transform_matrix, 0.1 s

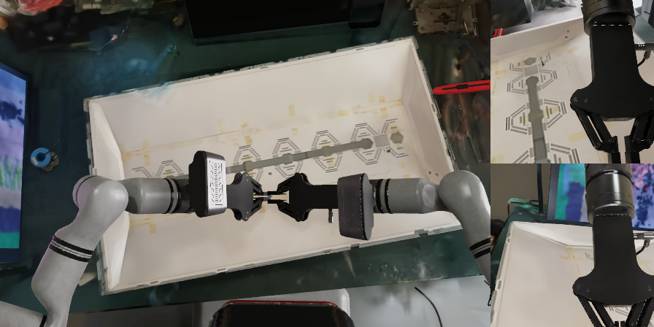R 276 -1 77, 7 86 -50, 99 1 15, 9. L 279 17 69, 11 -73 -67, -99 1 -17, 3. Camera 152 14 867, 24 5 -97, 0 -100 -5
right matrix: -0.136 0.988 0.074 0.276 0.508 0.005 0.861 -0.001 0.850 0.155 -0.503 0.077; gripper: 0.009
left matrix: -0.127 -0.986 0.107 0.279 -0.679 0.008 -0.734 0.017 0.723 -0.165 -0.671 0.069; gripper: 0.003

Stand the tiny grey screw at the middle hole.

right matrix: -0.141 0.987 0.073 0.277 0.507 0.009 0.862 0.002 0.850 0.158 -0.502 0.077; gripper: 0.008
left matrix: -0.126 -0.986 0.106 0.279 -0.680 0.008 -0.733 0.017 0.722 -0.164 -0.672 0.069; gripper: 0.001
